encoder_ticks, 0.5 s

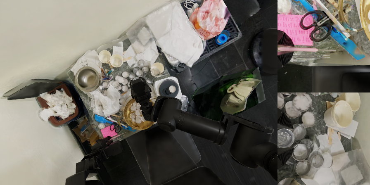R joints -7 -10 50 -79 -46 14 -50, 400 -36 37, 67 -6 -74, -8 -100 0, 37. L joints 25 47 -30 -114 -43 32 -53, 163 256 19, 0 -12 -99, -100 2 -1, 9. Camera 331 -23 762, 1 1 -100, -44 -90 -1
1972,1940,2613,1149,1527,2212,1479,37,2329,2583,1711,753,1557,2415,1442,9

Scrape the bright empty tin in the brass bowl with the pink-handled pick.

1974,1930,2612,1120,1519,2226,1465,28,2335,2586,1713,741,1555,2421,1439,0
